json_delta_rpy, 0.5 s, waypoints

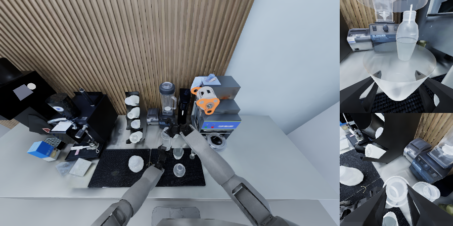R 628 87 259, 44 63 -64, 82 -57 0, 43. L 585 93 65, 94 -28 -18, -28 -96 1, 79. Base. Camera 158 61 957, 69 0 -73, 0 -100 0

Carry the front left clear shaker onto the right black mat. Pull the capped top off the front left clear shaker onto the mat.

{"right": {"position": {"x": -20.3, "y": 6.6, "z": 0.3}, "rotation": {"roll": 0.2, "pitch": 0.1, "yaw": -0.1}, "grip": 0.41}, "left": {"position": {"x": -50.1, "y": 20.4, "z": -7.2}, "rotation": {"roll": 0.5, "pitch": 0.6, "yaw": 3.5}, "grip": 0.79}, "base": {"forward": -0.1, "left": 0.1, "turn_left": 0.0}}
